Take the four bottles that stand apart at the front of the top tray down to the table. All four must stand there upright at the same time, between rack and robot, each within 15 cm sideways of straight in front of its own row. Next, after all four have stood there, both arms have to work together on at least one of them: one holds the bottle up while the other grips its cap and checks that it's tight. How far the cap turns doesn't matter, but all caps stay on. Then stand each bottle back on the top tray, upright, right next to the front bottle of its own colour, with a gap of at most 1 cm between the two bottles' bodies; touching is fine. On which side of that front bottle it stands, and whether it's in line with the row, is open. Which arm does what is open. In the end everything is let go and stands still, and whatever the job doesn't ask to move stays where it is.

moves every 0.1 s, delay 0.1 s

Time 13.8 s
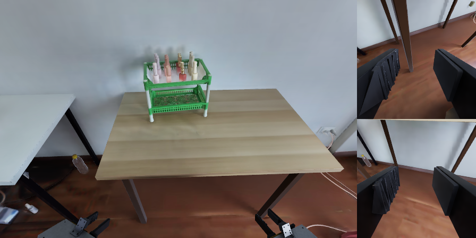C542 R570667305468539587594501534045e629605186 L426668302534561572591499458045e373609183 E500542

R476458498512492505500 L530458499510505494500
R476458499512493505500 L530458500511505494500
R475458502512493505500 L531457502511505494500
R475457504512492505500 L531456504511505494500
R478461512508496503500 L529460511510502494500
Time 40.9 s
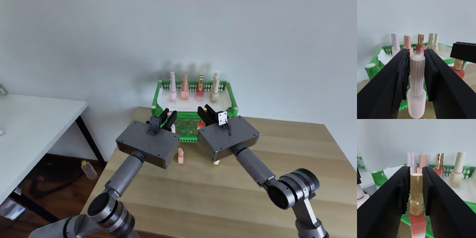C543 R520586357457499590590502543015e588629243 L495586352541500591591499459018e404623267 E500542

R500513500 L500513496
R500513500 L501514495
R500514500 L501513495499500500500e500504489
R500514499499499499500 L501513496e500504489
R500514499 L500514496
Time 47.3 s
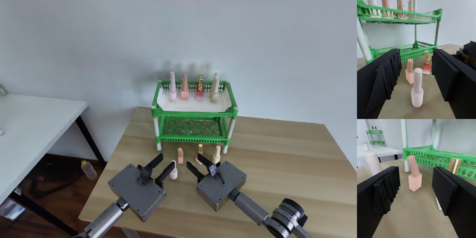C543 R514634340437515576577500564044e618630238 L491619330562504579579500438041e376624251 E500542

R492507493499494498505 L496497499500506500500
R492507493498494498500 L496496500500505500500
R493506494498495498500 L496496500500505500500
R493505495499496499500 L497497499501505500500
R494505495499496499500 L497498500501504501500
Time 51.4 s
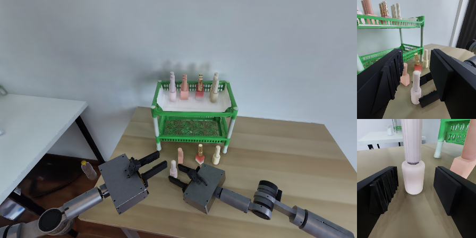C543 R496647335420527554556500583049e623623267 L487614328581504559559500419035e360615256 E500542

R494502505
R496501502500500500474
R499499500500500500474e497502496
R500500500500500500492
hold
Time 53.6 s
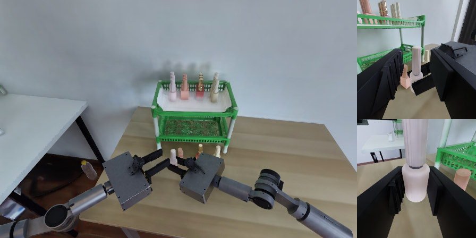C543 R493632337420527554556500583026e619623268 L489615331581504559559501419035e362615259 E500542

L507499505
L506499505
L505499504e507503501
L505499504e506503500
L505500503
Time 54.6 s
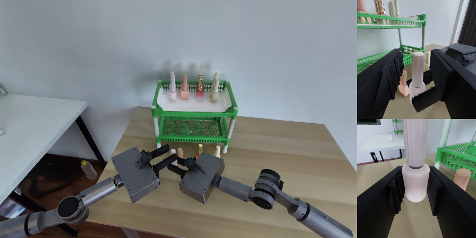C543 R493632337420527554556500583026e619623268 L495614335581504558558501419035e368616263 E500542

L503500502
L502499501
L502499501
L502500501
L502500501
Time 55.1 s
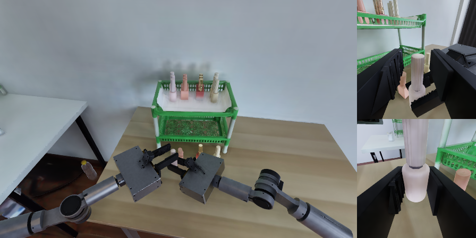C543 R493632337420527554556500583026e619623268 L496614336581504558559501419035e369616264 E500542

L502500501
L502499502
L502499502
L502500501
L502500501
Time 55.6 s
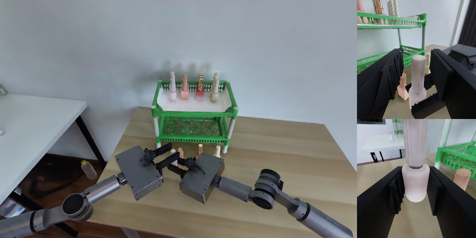C543 R493632337420527554556500583026e619623268 L497614337581504558558501419035e370616265 E500542

L502500501
hold
L500500500501500500479
L500500500501500500479
L500500500500500500493
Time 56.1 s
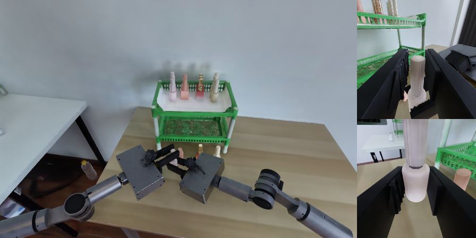C543 R493632337420527554556500583026e619623268 L498614337581504558558501419019e371617265 E500542

hold
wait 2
L500500500500504500507
L501500499500508500500
L499499502500508500500
L498499504500508499500
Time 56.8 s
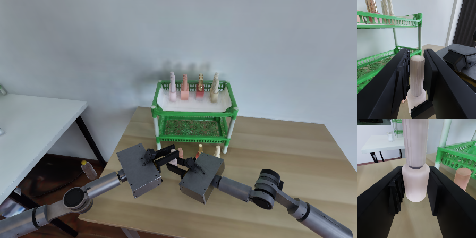C543 R493632337420527554556500583026e619623268 L498615337586504551551501414018e372619262 E500542

L497499504500508499500e516512486
L497498503499507499500
L499498502500504500500
hold
hold
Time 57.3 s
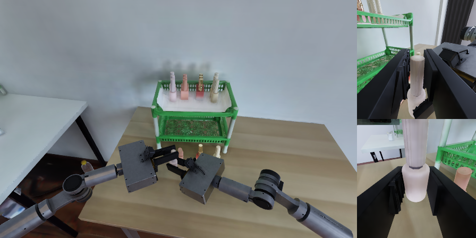C543 R493633337420527554556500583026e619623268 L498615336592504540540501408018e377623258 E500542

hold
hold
R501500500500500500522
R500499500500500500522
R500499500500500500505
hold
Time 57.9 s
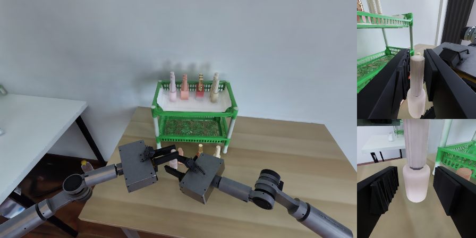C543 R493632337420527554556500583048e619623268 L498615336592504540540501408018e377623258 E500542

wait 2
R505499497 L500499500
R510497495 L500498500
R511496493 L500498500
R512496493 L500497501
R512497493 L500497501
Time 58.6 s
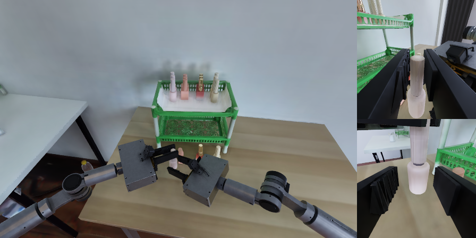C543 R496631334420526554556500583048e622623266 L498614337592504540540501408018e377622259 E500542

R512497494e508502488 L500497500
R510497495e506502488 L500498500
R510498499501504501500 L498494504500495500500
R512497504502507502500 L497489507500489500500
R513498505502507503500 L497488506501489500500
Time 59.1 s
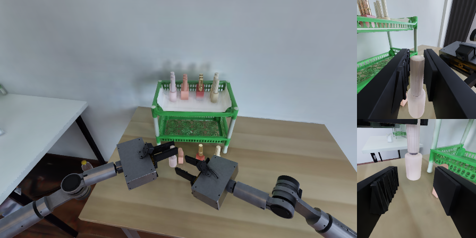C543 R503629333422525558559499581048e625625259 L497611339589504546546499411018e374619262 E500542

R511498505502507503500 L497491504501491501500e476455551
R511499506502507502500 L498491505501491502500
R511499506502507502500 L498489507501490500500
R508499504501505502500 L498493505500493500500
R508499504501505502500 L498492504500493500500
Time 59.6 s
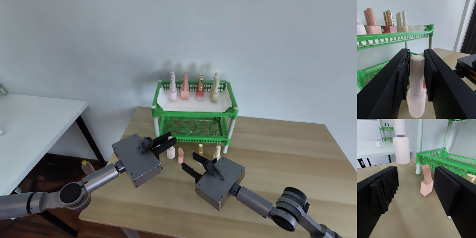C543 R509628336429519568569498572048e622628247 L495605343578503562562502422017e367605280 E500542

R510499506501506502500 L497490506500491500500
R511499506501507502500 L498489506500490499500
R508499504501505502500 L499491504500493499500
R507499504501504502500 L499492504500493500500
R510498506502506502500 L498490506501491500500
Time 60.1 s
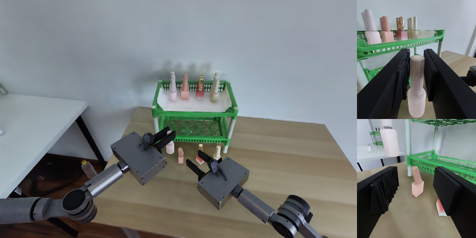C543 R514627339436515575576499565048e618629238 L494601346567503574574501433017e373607281 E500542

R510499506501506502500 L498490505500492499500e518511496
R508500504501505501500 L499491504500493499500e517510495
R507499504501505501500 L499493503500493499500
R507499504501504502500 L499492503500494500500
R506499504501504502500 L500493503500495500500
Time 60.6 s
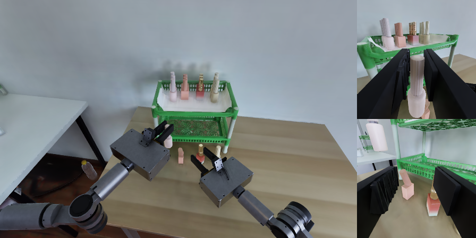C543 R518626342443510582582500557048e612630231 L492596348555502583583502445017e381611281 E500542

R506500503501504501500 L499494504500495500500
R505499503501503501500 L499494503500495500500
R505499503500503501500 L500494502500496499500
R504499502 L500496502500497499500
R503500502501502500500 L499496502500497500500
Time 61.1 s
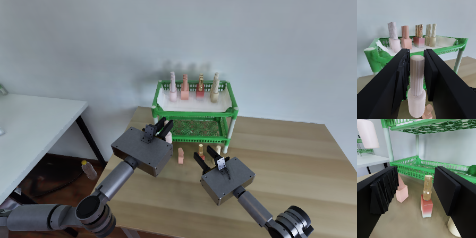C543 R521625344448508585586501552048e608630226 L492594350548502588588501452017e388613281 E500542

R504499502501502501500 L500496501500497500500e509505495
R503500501500502501500 L500496501500497500500e509505495
R503500502 L499497502
R503500502501502501500 L499497502501498500500
R503499502 L499497501
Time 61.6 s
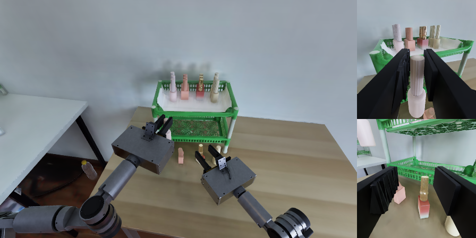C543 R523625345451506587587502549048e605630224 L491592351543502590590501457017e392614280 E500542

R502500501 L500497501500498500500
R502499501500501500500 L500497502
R502500501 L501497501500498499500
R502500501500502500500 L499498501
R503499501 L500497500500499500500
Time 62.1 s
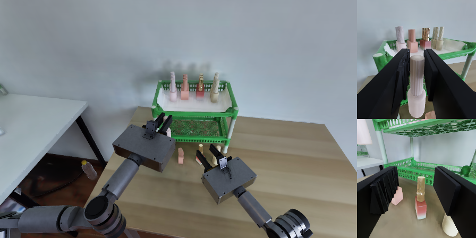C543 R524625345453505588588502547048e604630223 L491591352539502592592501461017e395614280 E500542

R502499501501501501500 L499497501500498500500
R502500501 L500498501
R503500501500501500500 L500498501500498500500
R502500501 L499498501e507503496
R502500501500501501500 L500497501500498500500e506503496
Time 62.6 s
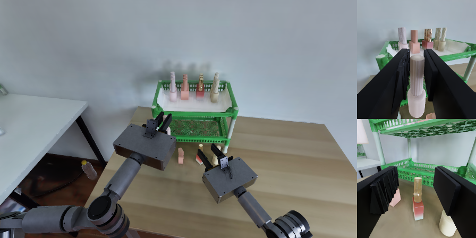C543 R525624346455504589589502545048e602629221 L491590353536502593593501464017e397614280 E500542

R502499501 L499498501
hold
hold
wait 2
R498504505
R496508509500501500500
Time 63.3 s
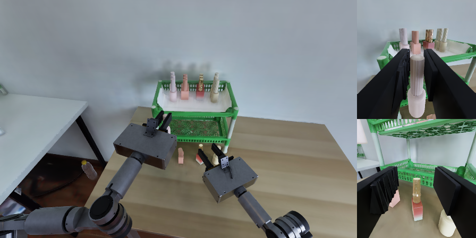C543 R525624346456504590590503544048e602629221 L491589353535502594594501465017e399615279 E500542

R496509510
R496508510
R496508510
R496508509
R496506510
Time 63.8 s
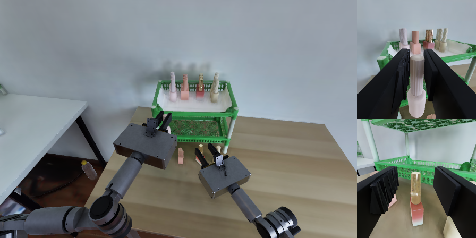C543 R523630351457504590590502543048e598630225 L491589353535502594594501465017e399615279 E500542

R495504511
R495501510
R496499508
R498499504500501500464
R500500501500501500464
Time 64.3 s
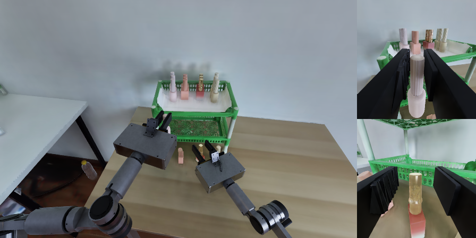C543 R521631356457504590590502543035e596630230 L491589353535502594594501465017e399615279 E500542

R500500500500500500489
hold
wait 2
R500492500500500500507
R500483500
R501471499
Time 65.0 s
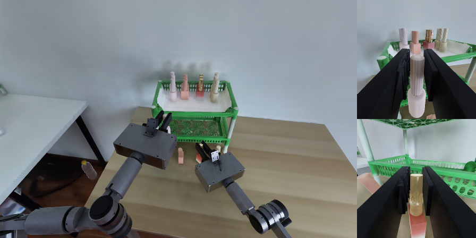C543 R521631356457505590591503542015e595630230 L491589353535502594594501465017e399615279 E500542

R501463497501501500500
R502454495502503500500
R503448493502503501500
R503446492501503501500
R503446493501503501500
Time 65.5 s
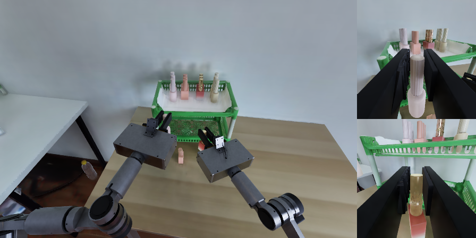C543 R522607354461503592592502539015e589629228 L491589353535502594594501465017e399615279 E500542

R502456494e485498508
R501466496501502501500e491499511
R501481498
R500495500
hold
